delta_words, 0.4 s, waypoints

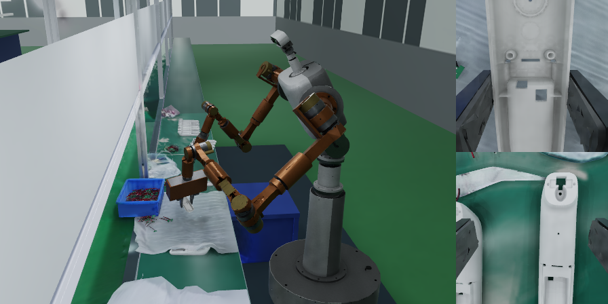R -179 786 2001, -38 92 -8, 9 13 99, 57. L -170 792 1565, -9 91 40, 89 -10 44, 34. Base. Camera 868, 0 34 94, 100 0 0

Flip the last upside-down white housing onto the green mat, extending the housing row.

R right 5 up 29 near 55 tipnear 28 ccw 5 tipright 2 close 1 L right 16 up 23 away 50 tipaway 19 ccw 14 tipright 11 close 5 B500500500
